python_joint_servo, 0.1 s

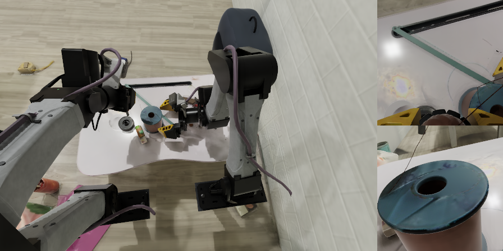R joints 5 131 33 49 -76 -37, 281 14 50, 8 98 -18, 98 -11 -17, 93. L joints -4 70 39 -22 12 9, 310 121 172, 58 -24 -78, -30 -95 6, 31. Camera -22 -4 650, 40 -11 -91, -13 -99 7
right.servo_j([0.091, 2.285, 0.580, 0.859, -1.322, -0.654])
right.gripper.move(0.093)
left.servo_j([-0.070, 1.214, 0.675, -0.380, 0.205, 0.149])
left.gripper.move(0.031)

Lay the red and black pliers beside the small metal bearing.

right.servo_j([-0.026, 2.114, 0.686, 0.105, -1.306, -1.277])
right.gripper.move(0.094)
left.servo_j([0.003, 1.364, 0.844, -0.547, 0.102, 0.128])
left.gripper.move(0.000)
